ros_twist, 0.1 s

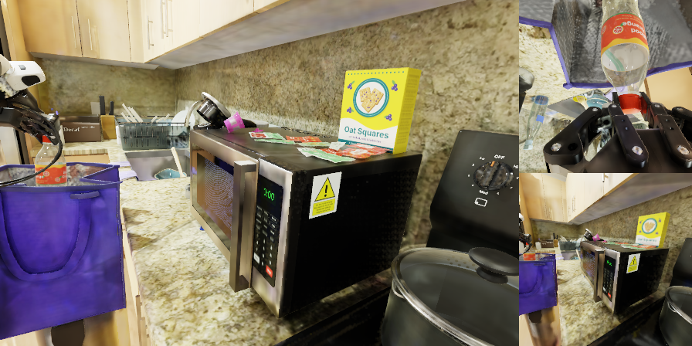R 473 459 236, 46 40 -79, -65 76 1, 30. Camera 322 -461 391, 72 63 -28, 67 -74 7

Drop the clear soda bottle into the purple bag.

twist: {linear: {x: -0.020, y: 0.003, z: -0.084}, angular: {x: 0.00, y: 0.00, z: 0.00}}
gripper: {position: 0.000}
